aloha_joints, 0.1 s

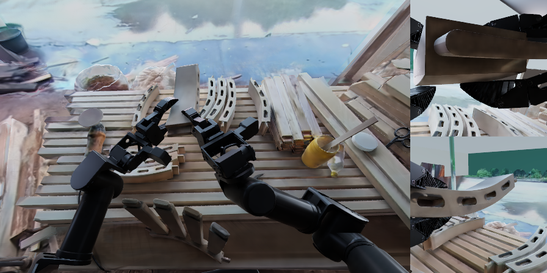R joints -38 -21 52 -119 -106 -39 -56, 580 11 295, 89 34 -30, -26 -14 -95, 34. L joints -38 27 -29 -78 -36 -27 -10, 649 42 280, 67 -74 8, -10 -20 -98, 53. Camera 163 36 761, 57 -11 -81, -19 -98 0
[-0.668, 0.480, -0.514, -1.360, -0.624, -0.467, -0.168, 0.50, -0.666, -0.370, 0.909, -2.085, -1.849, -0.676, -0.981, 0.32]

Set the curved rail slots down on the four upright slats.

[-0.693, 0.459, -0.528, -1.325, -0.634, -0.472, -0.163, 0.49, -0.666, -0.370, 0.909, -2.085, -1.849, -0.676, -0.981, 0.00]
